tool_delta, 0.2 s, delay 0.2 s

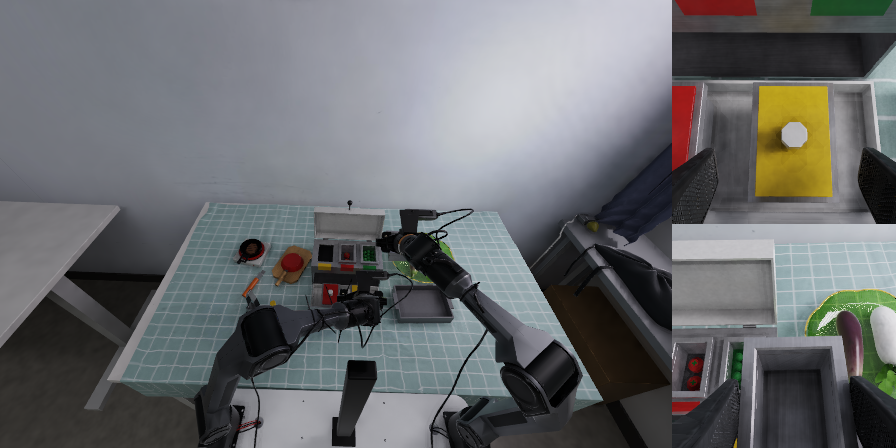R 192 575 503, 4 68 73, 100 -2 -4, 60. L 94 773 434, 1 80 60, 100 1 -3, 78. Camera 865, 2 71 70, 100 -2 0

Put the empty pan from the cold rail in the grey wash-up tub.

R493550493503504498494 L500502502498501500499
